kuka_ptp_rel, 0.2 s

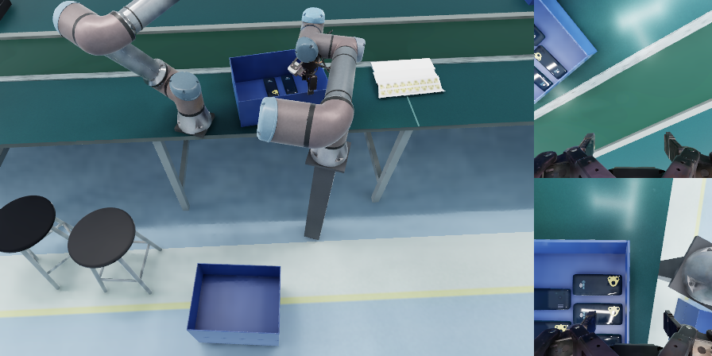R joints 95 -136 140 -94 -90 -113, 175 -157 178, 0 0 -100, -88 -47 0, 87. L joints 67 -123 114 -103 -82 -11, 389 323 384, 40 -3 -92, 16 99 4, 88. Camera -937 -357 1144, 54 19 -82, 30 -95 -2

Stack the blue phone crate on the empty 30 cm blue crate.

R: GRIP(87.6)
L: PTP_REL {A1 -4.65, A2 3.79, A3 2.22, A4 -1.35, A5 -1.32, A6 5.63}
